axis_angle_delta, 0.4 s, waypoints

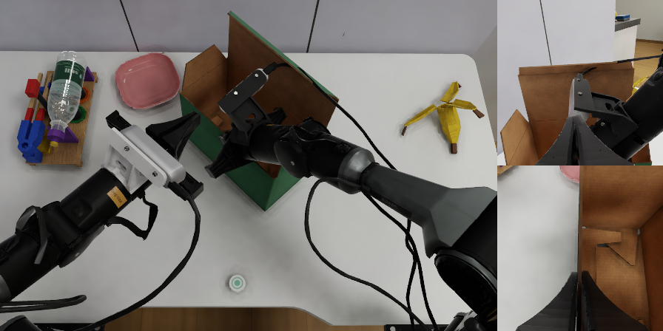R 343 32 156, 43 50 -76, 71 -70 -6, 2. L 294 74 309, 75 -66 -11, -66 -75 0, 0. Camera -5 2 856, 39 -1 -92, 0 -100 1

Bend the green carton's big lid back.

right position: -0.2 0.0 -1.1; rotation: -0.67 -0.23 0.70 4.6; gripper: 0.0
left position: 0.0 0.0 0.0
